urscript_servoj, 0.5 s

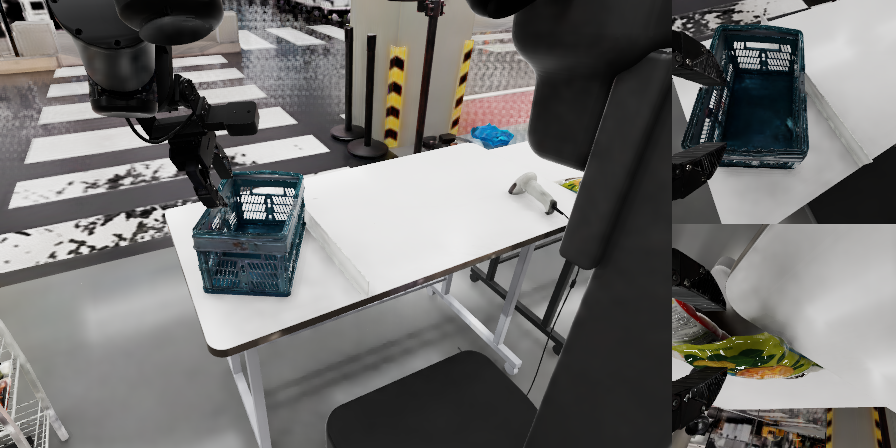R joints 19 -28 -10 -61 43 15 -8, 240 -689 27, 56 -62 -56, 48 -31 82, 61. L joints -45 92 -70 -91 -8 -30 -33, 387 437 259, 31 -33 -89, -80 42 -43, 63. Camera -361 584 660, 74 -39 -55, -47 -88 1
servoj([0.3236, -0.4936, -0.1792, -1.0652, 0.7475, 0.2560, -0.1365]) # right
rq_move(88) # right
servoj([-0.7918, 1.6040, -1.2259, -1.5929, -0.1467, -0.5292, -0.5703]) # left
rq_move(84) # left

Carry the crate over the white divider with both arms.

servoj([0.6295, -0.4244, -0.3217, -1.7558, 0.7221, 0.6242, 0.2247]) # right
rq_move(0) # right
rq_move(83) # left
